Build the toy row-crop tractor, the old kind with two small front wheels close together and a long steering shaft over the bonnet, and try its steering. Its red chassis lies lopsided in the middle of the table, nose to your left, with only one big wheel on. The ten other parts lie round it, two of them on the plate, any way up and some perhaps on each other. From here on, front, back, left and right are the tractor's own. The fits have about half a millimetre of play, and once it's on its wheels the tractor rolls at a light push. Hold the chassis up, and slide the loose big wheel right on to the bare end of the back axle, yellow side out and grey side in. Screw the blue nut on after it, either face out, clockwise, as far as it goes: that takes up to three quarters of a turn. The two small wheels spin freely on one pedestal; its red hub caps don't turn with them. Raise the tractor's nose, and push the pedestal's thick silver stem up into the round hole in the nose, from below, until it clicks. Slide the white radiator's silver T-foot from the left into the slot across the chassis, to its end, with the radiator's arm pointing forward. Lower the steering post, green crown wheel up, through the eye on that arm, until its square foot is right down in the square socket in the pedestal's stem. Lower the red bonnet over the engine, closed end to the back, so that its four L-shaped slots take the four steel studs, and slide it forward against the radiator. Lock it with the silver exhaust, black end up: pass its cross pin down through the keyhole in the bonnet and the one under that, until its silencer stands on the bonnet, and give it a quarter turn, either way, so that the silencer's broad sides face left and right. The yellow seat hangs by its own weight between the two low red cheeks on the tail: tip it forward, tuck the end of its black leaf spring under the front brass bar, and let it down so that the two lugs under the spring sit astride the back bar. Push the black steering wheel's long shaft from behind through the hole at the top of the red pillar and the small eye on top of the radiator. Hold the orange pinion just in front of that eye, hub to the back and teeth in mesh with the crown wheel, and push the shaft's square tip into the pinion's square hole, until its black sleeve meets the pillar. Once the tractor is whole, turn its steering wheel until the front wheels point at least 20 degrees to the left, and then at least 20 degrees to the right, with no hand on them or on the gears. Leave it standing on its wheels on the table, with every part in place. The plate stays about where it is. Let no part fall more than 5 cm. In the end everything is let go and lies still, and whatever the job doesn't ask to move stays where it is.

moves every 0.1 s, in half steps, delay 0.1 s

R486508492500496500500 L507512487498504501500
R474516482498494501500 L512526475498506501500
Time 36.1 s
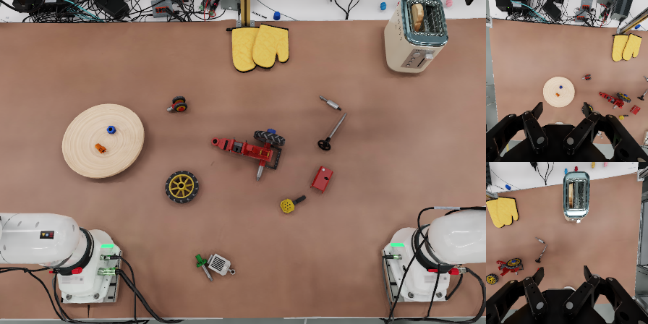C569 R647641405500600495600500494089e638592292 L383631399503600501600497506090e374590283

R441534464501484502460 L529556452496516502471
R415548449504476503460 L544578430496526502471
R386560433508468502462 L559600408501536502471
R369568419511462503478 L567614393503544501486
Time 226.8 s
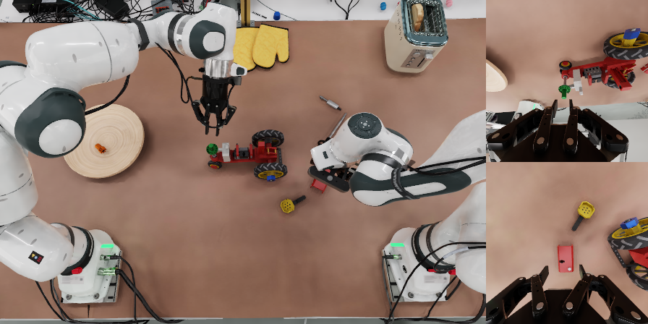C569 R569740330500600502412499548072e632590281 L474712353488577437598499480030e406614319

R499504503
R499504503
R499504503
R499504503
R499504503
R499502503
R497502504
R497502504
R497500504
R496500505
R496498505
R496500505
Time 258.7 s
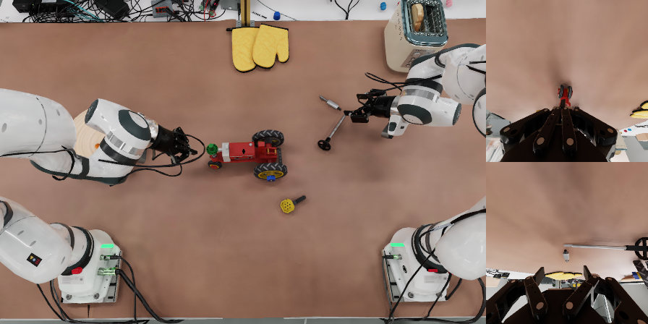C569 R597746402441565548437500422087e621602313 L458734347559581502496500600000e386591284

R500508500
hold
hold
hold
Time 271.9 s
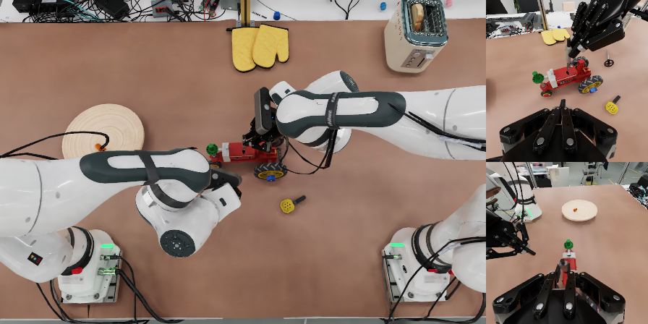C569 R500708346436577498496499600019e614593286 L487718318522576561594499467000e387590266

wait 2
R497504499
R496510497
R497514499
R496518500
R496520502
R496522505
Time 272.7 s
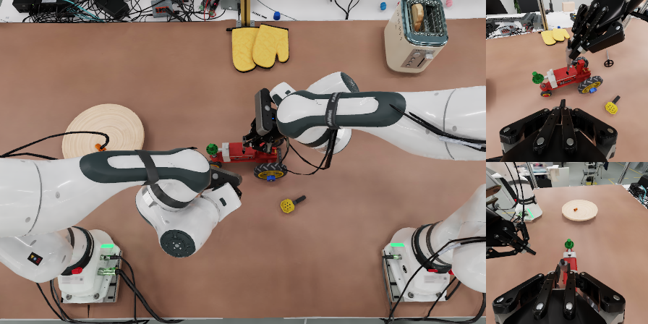C569 R500708345435576498496500600019e614593286 L487718318522576561594499467000e387590266

R494520506
R494520506
R492518507
R492518507
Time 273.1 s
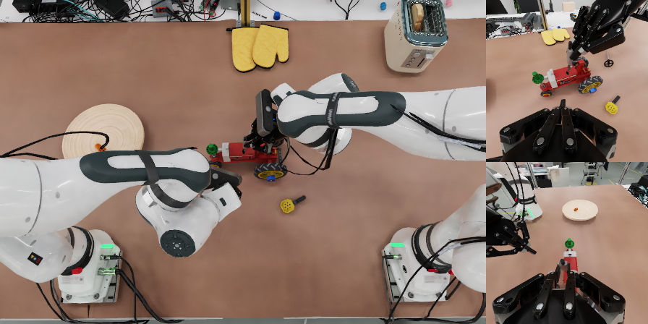C569 R501709345435576498496500600019e614593286 L487718318522576561594499467000e387590266

R492516507
R492516507
R490516508
R490512508
R489506508
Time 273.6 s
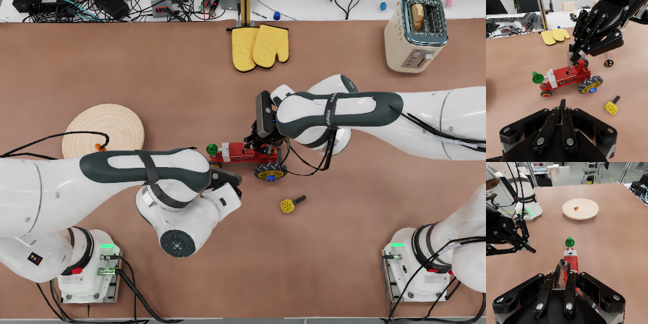C569 R501711344436577497496500600019e613594286 L487718318522576561594499467000e387590266

R490500508
R492496507
R496496502
hold
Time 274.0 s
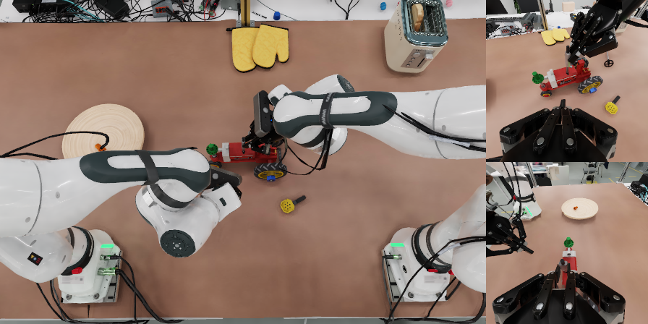C569 R499711346436577498496500600019e612594287 L487718318522576561594499467000e387590266

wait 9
R504502498
R504504498
R504506498
R504508498
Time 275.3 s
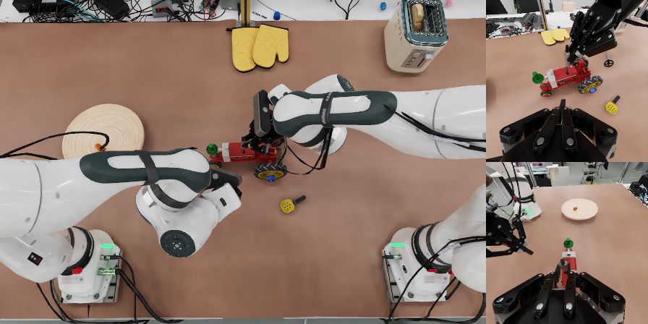C569 R499711346436576498496499600020e611594287 L487718318522576561594499467000e387590266

R502510499
R502512499
R503514501
R503516501
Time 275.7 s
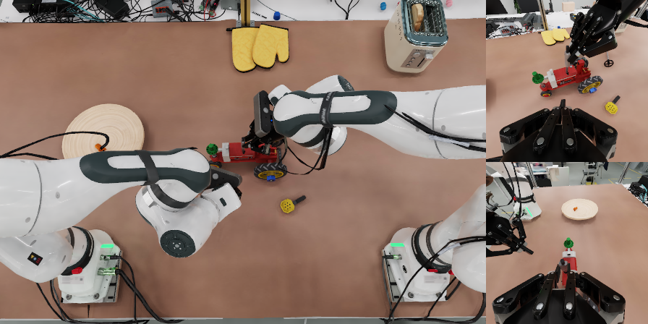C569 R499712345435576498496499600020e611594287 L487718318522576561594499467000e387590266

R501516502
R501516502
R501516502
R499514503
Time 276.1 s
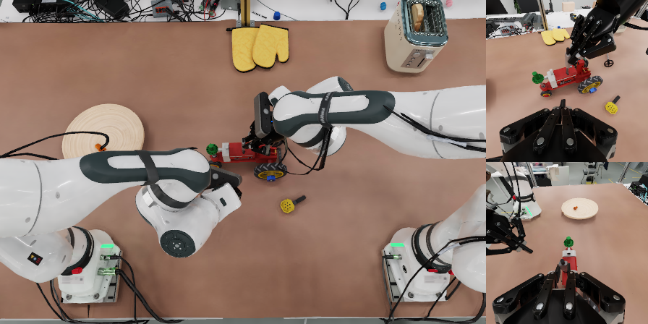C569 R500713345435576498496499600020e611595287 L487718318522576561594499467000e387590266

R499514503
R498514501
R498516501
R498516501
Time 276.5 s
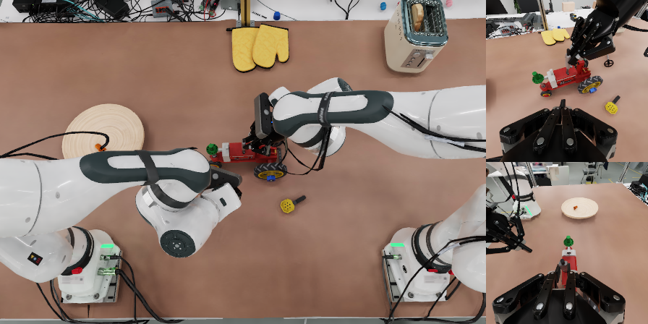C569 R500714345435576498496499600020e610595288 L487718318522576561594499467000e387590266

R498514501
R496510502
R496508502
R496508502
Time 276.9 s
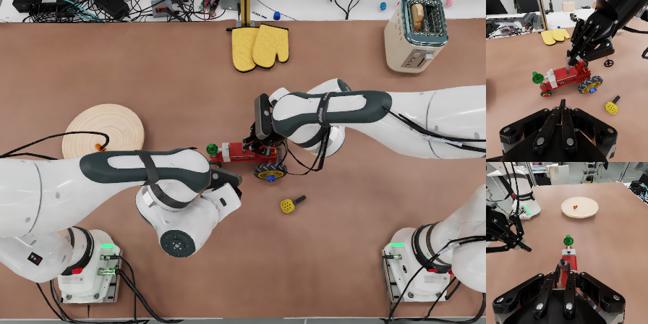C569 R500715346436576498496499600020e610595288 L487718318522576561594499467000e387590266

R496508502
R496506502
R496506502
R496502500
R496498500
R496494502
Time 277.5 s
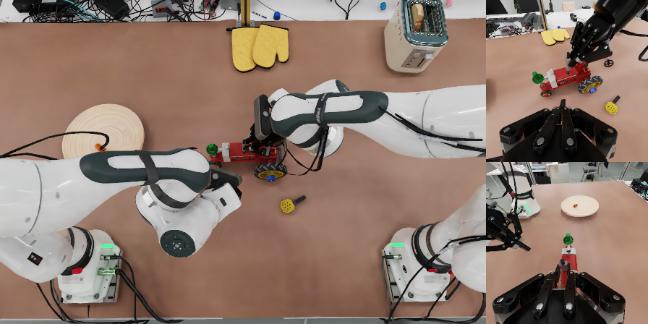C569 R500716346436577498496500600020e609596288 L487718318522576561594499467000e387590266

R498494501
R498494501
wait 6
R502500499
R502502499
R502504499
R502506499
R502508499
R502512499
R502514499
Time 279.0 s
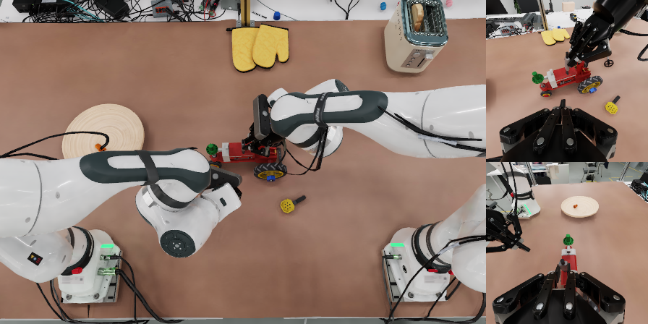C569 R499716346436577498496499600020e609596288 L487718318522576561594499467000e387590266

R502516499
R502518499
R502518499
R500518500
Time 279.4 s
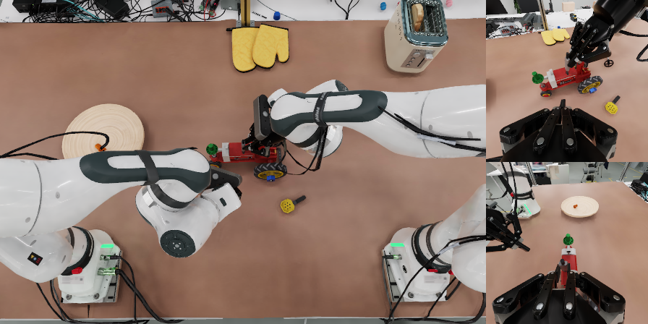C569 R500716346436577498496499600020e609596289 L487718318522576561594499467000e387590266

R500518500
R500518500
R500520500
R498518501
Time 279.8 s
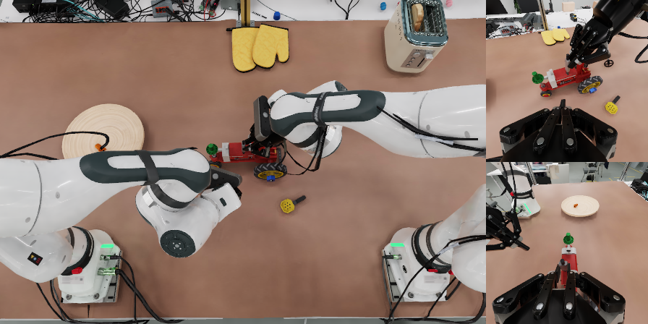C569 R500718346436577498496499600020e608596289 L487718318522576561594499467000e387590266

R498518501
R498516501
R498514501
R500512500
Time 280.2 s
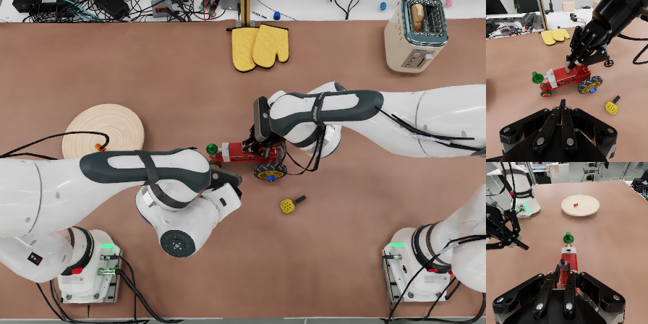C569 R500718346436577498496500600020e607596289 L487718318522576561594499467000e387590266

R500512500
R500510500
R500508500
R500504500
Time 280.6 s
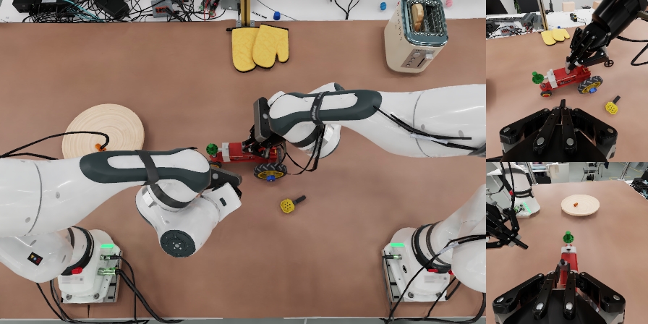C569 R500720346436576498496500600020e607597290 L487718318522576561594499467000e387590266

hold
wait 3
R500502500
R500506500
R500510500
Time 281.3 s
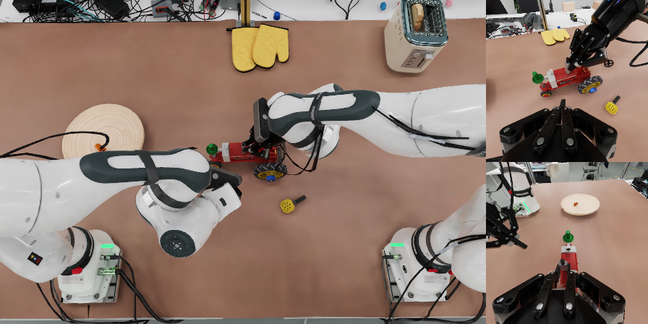C569 R500720346436577498496500600020e606597290 L487718318522576561594499467000e387590266

R500512500
R501510502
R501508502
R501504502
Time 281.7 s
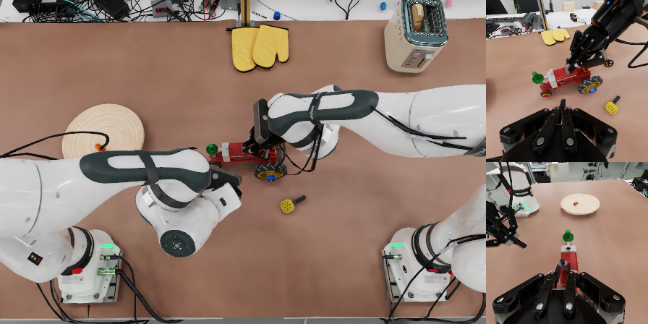C569 R500721346436577498496499600020e606597290 L487718318522576561594499467000e387590266

hold
hold
hold
R500502500
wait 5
R501500506500498500490
R503500510500496500490
R501500515500484500490
R502498520500474500490
